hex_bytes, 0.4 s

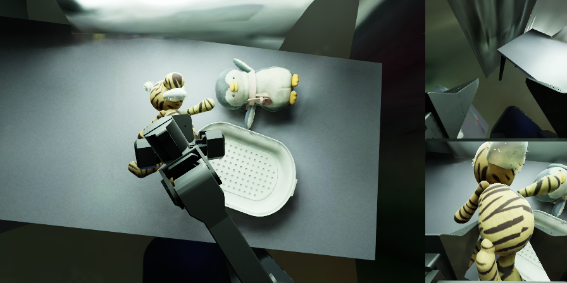R -58 682 95, -18 86 47, 98 13 15, 67. L -413 573 -404, -52 64 57, 74 0 68, 86. Camera 852, 4 99 13, 100 -4 0

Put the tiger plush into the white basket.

627C0555863D7EE9FCB338038037FD800800800008
